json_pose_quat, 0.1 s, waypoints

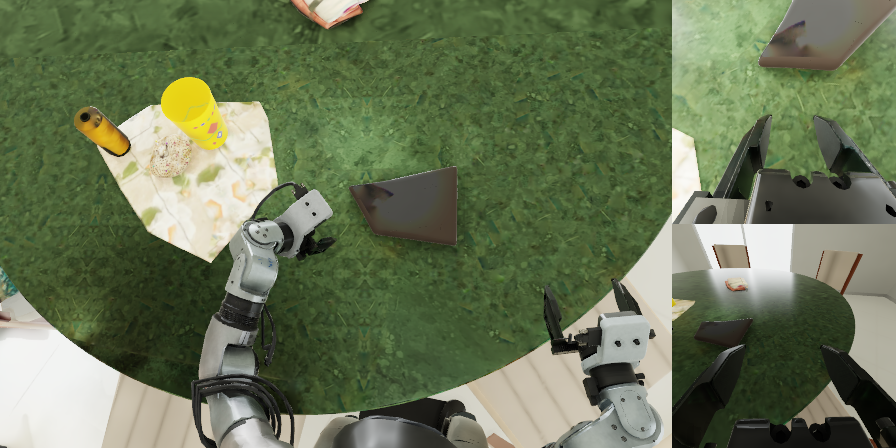R 308 -204 160, 93 27 -26, 27 -96 -2, 82. L 369 184 33, 43 -45 -78, -72 -69 0, 46. Camera 145 24 866, 27 16 -95, 19 -97 -11
{"right": {"position": [0.308, -0.204, 0.160], "rotation": [0.090, -0.788, -0.105, -0.600], "gripper": 0.082}, "left": {"position": [0.369, 0.184, 0.033], "rotation": [0.128, 0.868, -0.371, 0.303], "gripper": 0.046}}

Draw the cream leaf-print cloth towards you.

{"left": {"position": [0.366, 0.203, 0.038], "rotation": [0.138, 0.865, -0.376, 0.303], "gripper": 0.045}}
